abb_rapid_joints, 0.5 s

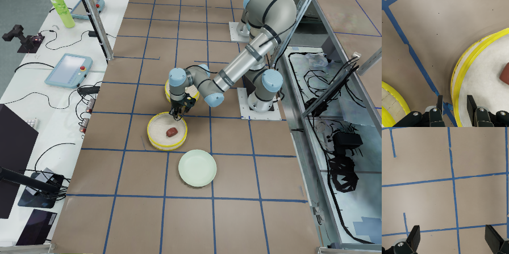R joints 92 -90 89 -91 -90 7, 496 -223 339, 0 0 -100, -9 -100 0, 89. L joints -60 -106 -115 -49 89 -120, 512 513 71, 0 0 -100, 49 87 0, 37. Camera 469 1130 1012, -3 -49 -87, -100 -2 5
T_ROB_R: MoveAbsJ [92.0,-89.7,89.2,-90.6,-89.7,6.9], vmax, fine, tool0;
T_ROB_R: g_MoveTo 89.4;
T_ROB_L: MoveAbsJ [-59.5,-105.7,-114.7,-49.0,89.4,-120.1], vmax, fine, tool0;
T_ROB_L: g_MoveTo 36.5;

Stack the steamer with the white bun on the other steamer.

T_ROB_L: MoveAbsJ [-70.9,-102.4,-115.9,-50.8,89.5,-146.1], vmax, fine, tool0;
T_ROB_L: g_MoveTo 35.7;
